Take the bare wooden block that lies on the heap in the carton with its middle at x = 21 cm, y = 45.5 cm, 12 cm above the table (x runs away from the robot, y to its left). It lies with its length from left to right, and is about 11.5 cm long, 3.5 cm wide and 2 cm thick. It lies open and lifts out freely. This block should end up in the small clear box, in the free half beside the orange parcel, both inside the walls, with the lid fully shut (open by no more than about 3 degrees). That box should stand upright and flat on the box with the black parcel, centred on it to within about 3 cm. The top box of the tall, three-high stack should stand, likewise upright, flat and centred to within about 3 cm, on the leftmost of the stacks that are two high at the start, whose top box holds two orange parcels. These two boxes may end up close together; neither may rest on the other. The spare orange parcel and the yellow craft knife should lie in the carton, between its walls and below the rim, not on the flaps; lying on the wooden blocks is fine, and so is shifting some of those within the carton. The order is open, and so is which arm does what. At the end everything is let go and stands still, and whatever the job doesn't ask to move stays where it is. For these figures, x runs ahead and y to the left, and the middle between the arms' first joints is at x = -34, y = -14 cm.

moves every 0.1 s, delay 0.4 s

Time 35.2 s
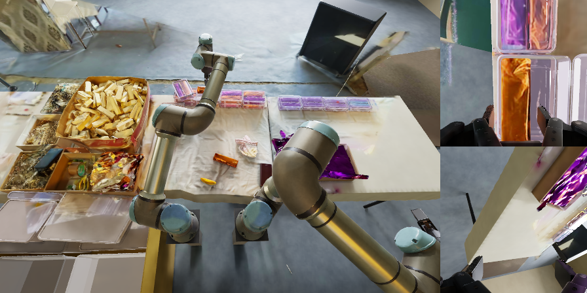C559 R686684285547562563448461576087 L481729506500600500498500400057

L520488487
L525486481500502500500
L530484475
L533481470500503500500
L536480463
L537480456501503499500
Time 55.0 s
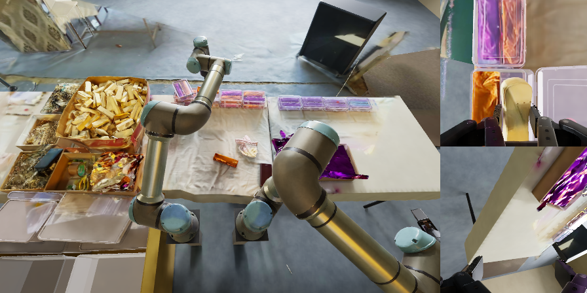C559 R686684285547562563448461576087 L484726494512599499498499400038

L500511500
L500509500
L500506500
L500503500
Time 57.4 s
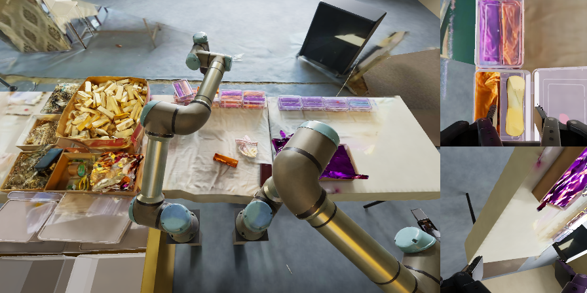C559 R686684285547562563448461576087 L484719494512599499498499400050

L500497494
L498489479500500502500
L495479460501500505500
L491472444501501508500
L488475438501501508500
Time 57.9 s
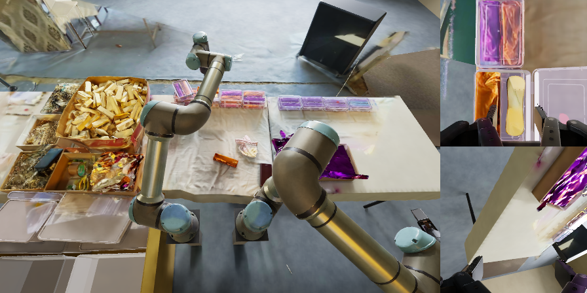C559 R686684285547562563448461576087 L484719494512599499498499400050

L487480442501500507500
L490488458501500504500
L495494480
L499498495
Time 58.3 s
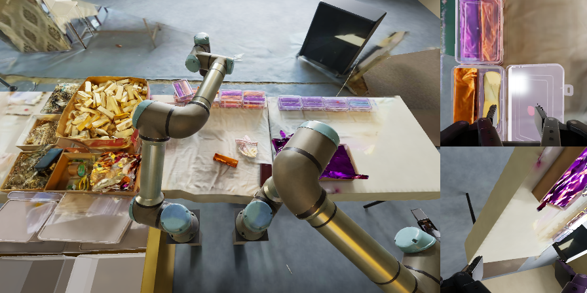C559 R686684285547562563448461576087 L482711476504600499497499400050

hold
hold
hold
L500505500
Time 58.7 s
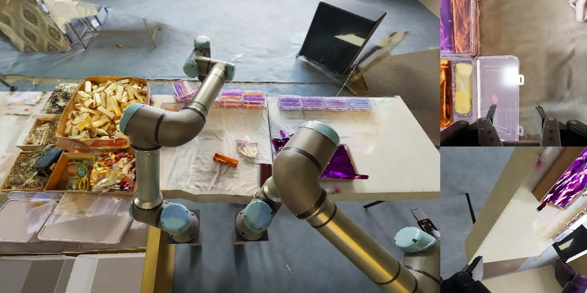C559 R686684285547562563448461576087 L480709465500600499498499400050

L500511500
L500516500
L500517500
L500519500500500501495
L500519499500500501495
L500519500
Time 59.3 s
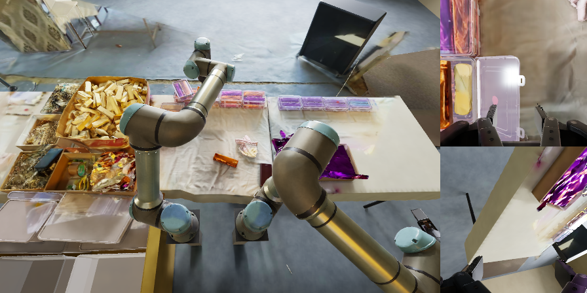C559 R686684285547562563448461576087 L480711465500600500497500400050

L500519500
L500519501
L500517502
L500514506
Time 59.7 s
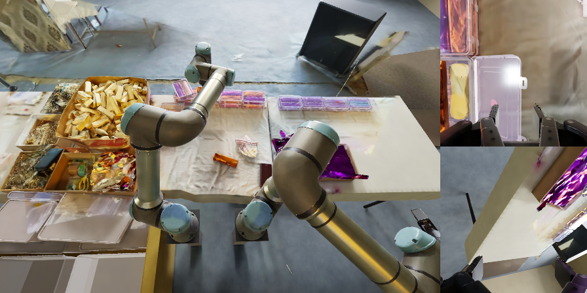C559 R686684285547562563448461576087 L480717465500600500497500400045

L500511508
L500503511
L500497512
L499492512
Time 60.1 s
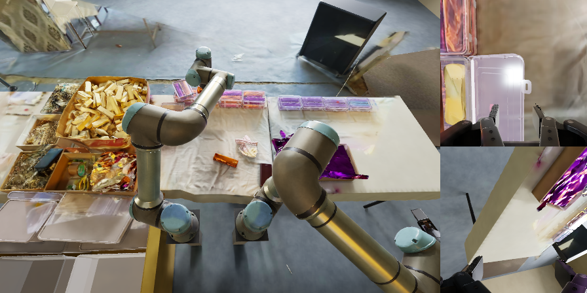C559 R686684285547562563448461576087 L480722466500600500497500400045

L499491510
L499489510499499500495
L500489510499499500495
L500490511499500500492
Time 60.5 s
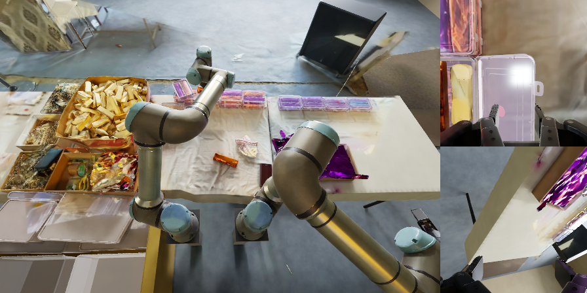C559 R686684285547562563448461576087 L480721471500600500497500400045

L500491511
L500493512500500500493
L500494513
L500496514500500500492
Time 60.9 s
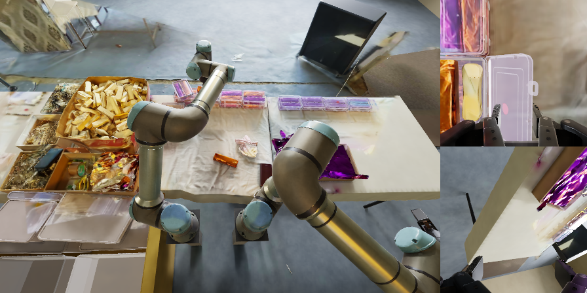C559 R686684285547562563448461576087 L480717474500600500498500400040

L500496515
L500499516499500500495
L500500516
L500503516
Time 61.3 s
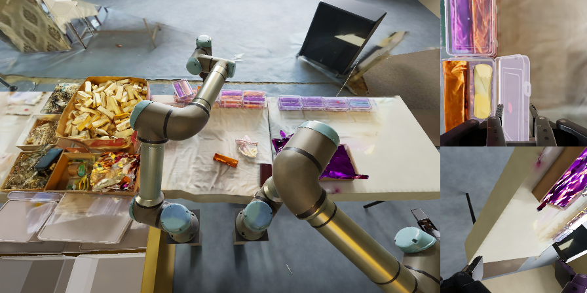C559 R686684285547562563448461576087 L481713479500600500498500400033

L500503516
L500504516
L500504516
L500505516
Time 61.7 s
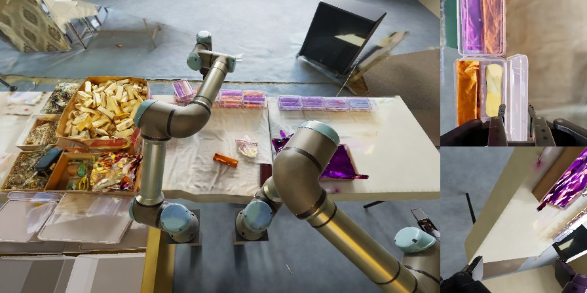C559 R686684285547562563448461576087 L481712485500600500497500400028

L500505516
L500507515
L500509514
L499512513500500500508
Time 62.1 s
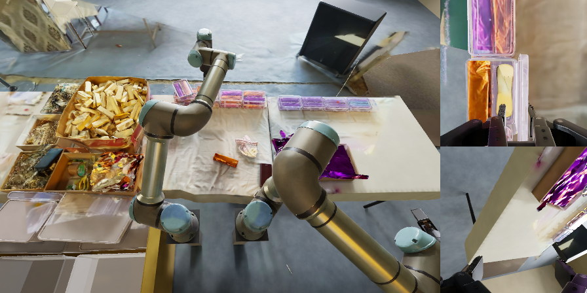C559 R686684285547562563448461576087 L481713491500600500497500400028

L499512513500500500508
L499514512500500500515
L500514511499500500508
L500517508499500500516
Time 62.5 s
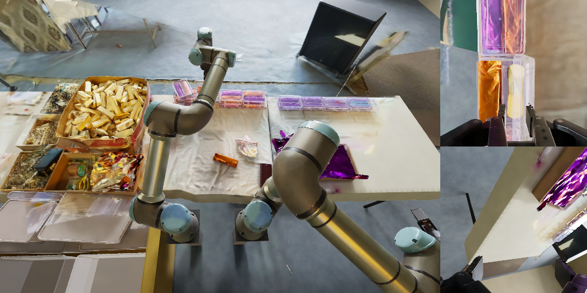C559 R686684285547562563448461576087 L481715496500600500497500400028

L500517507499499500509
L499517507500499500520
L499515508500499500512
L499510507500500500511
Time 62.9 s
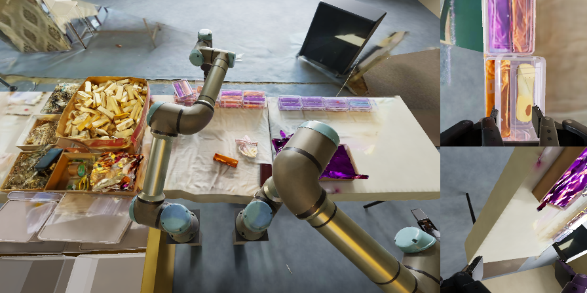C559 R686684285547562563448461576087 L481720500500600500497500400048

L500505507500500500509
L499500507499500500509
L499495503499500500505
L498490499
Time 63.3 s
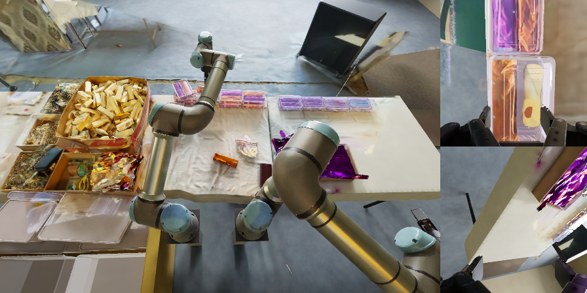C559 R686684285547562563448461576087 L481724503500600500498500400064

L498488495500500501494
L499484496
L499483495500500500495
L499484495
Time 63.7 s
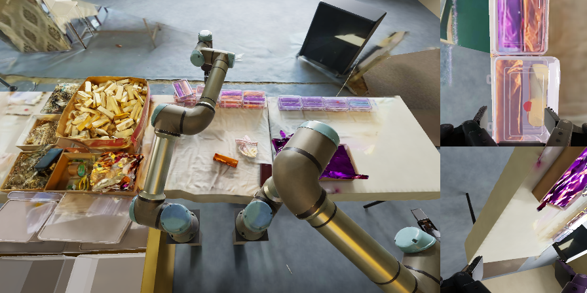C559 R686684285547562563448461576087 L481722504500600499498499400070

L499489497
L499495498
hold
hold
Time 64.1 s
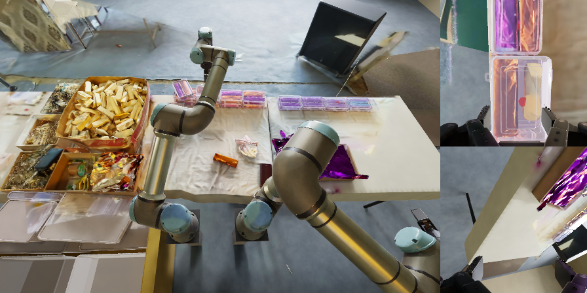C559 R686684285547562563448461576087 L481717502500600500497500400065

hold
hold
L501500500
L505500497
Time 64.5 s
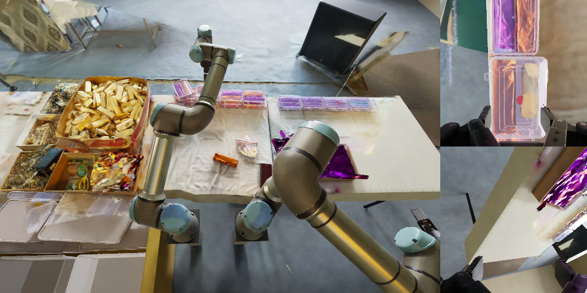C559 R686684285547562563448461576087 L481715502500600500497500400065

L512500494
L520501489500502500500
L525501485
L530502479500503500500
L533502474500503500500
L537503469500504500500
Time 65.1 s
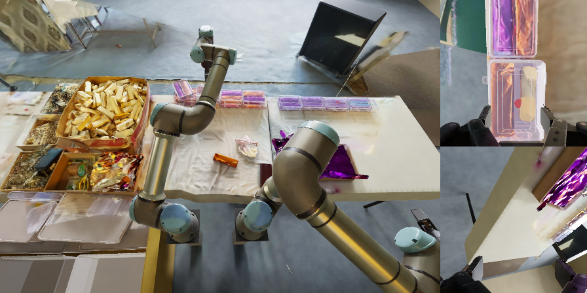C559 R686684285547562563448461576087 L484716500500600500497500400065

L538504463500504500500
L539506457500504500500
L537508451500505500500
L535510445500505500500
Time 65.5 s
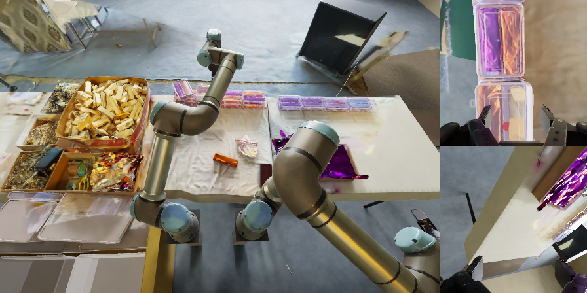C559 R686684285547562563448461576087 L496716492500600500493500400065

L532512439500505500500
L528514434500505500500
L523516430500505500500
L518518426500505500500
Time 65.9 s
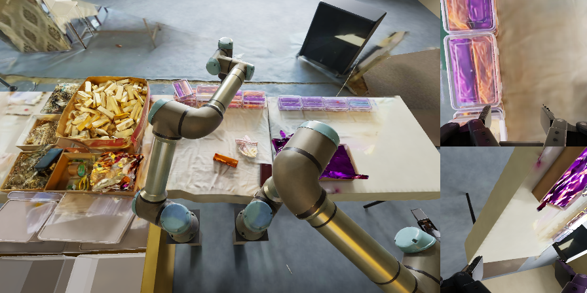C559 R686684285547562563448461576087 L510719476500600499487500401065

L512520424500505500500
L507522423500505500500
L501523423500505500500
L496523425500505500500
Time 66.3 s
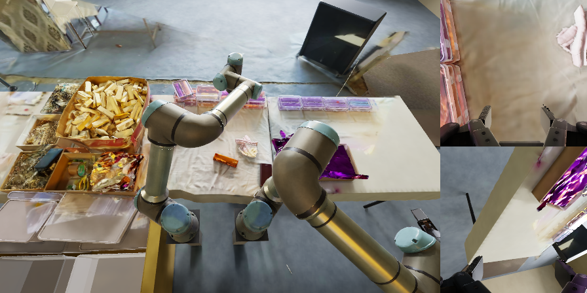C559 R686684285547562563448461576087 L521726448500600500480500402065

L490524428500505500500
L487524432500504500500
L483524436500504500500
L482523440500504500500
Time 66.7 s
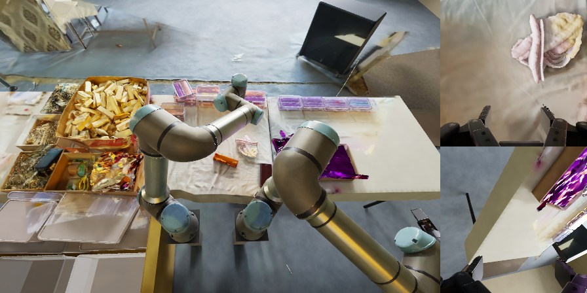C559 R686684285547562563448461576087 L522734420500600500474500403065

L480521447500504500500
L481519454
L482516462500502500500
L485514469
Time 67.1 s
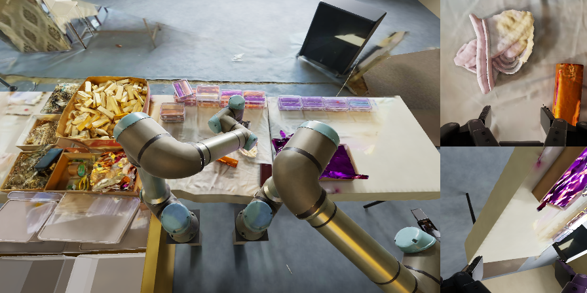C559 R686684285547562563448461576087 L517741399500600500470500405065

L489510478500502500500
L493507487
L497503494
L499501498
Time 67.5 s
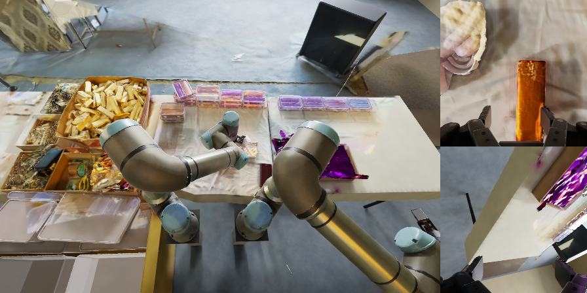C559 R686684285547562563448461576087 L511748384500600500467500406065

hold
hold
hold
L500505500
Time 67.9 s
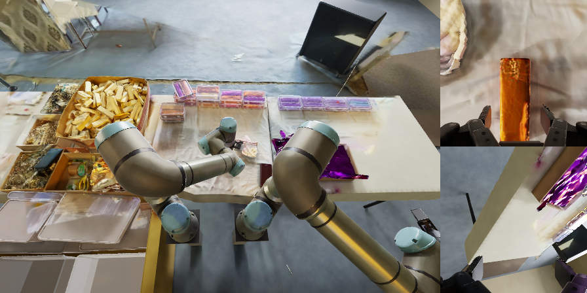C559 R686684285547562563448461576087 L510749380500600500466500406065

L500510501
L501514501
L500515501
L500515500
L500515500
L500512500
L500511500
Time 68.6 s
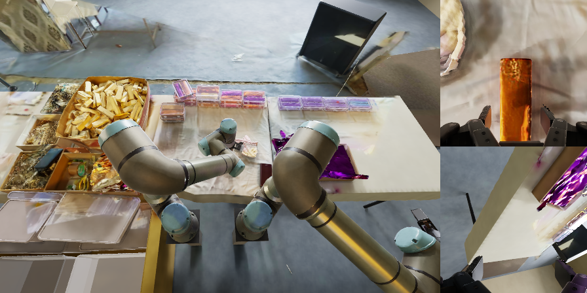C559 R686684285547562563448461576087 L510753381500600500466500406065

L499507500500500500460
L499504500500500500460
L500501500500500500460
L500501500500500500460
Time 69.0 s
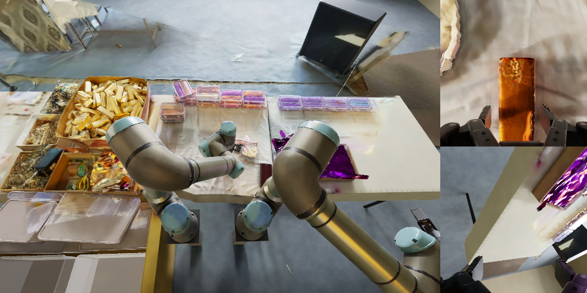C559 R686684285547562563448461576087 L510757381500600500466500406065

L500501500500500500460
L500501500500500500460
L500496500500500500460
L500492500
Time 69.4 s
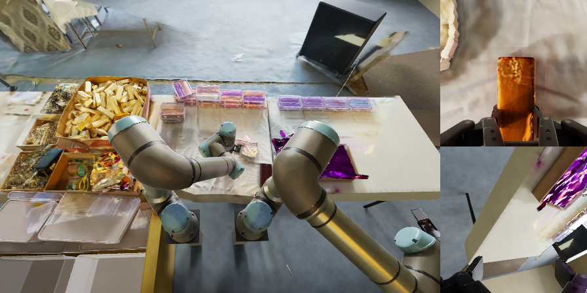C559 R686684285547562563448461576087 L510758381500600500466500406041

L500487500
L500487500
L500486500
L500487500
